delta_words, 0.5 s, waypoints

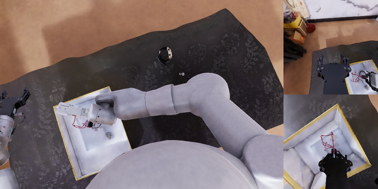R -211 1099 107, -33 94 7, 20 0 98, 5. L -452 929 177, -11 60 79, 99 -2 16, 69. Camera 1194, 0 98 18, 100 0 0

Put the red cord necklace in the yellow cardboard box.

R right 1 down 19 near 1 tipaway 0 close 5 L right 0
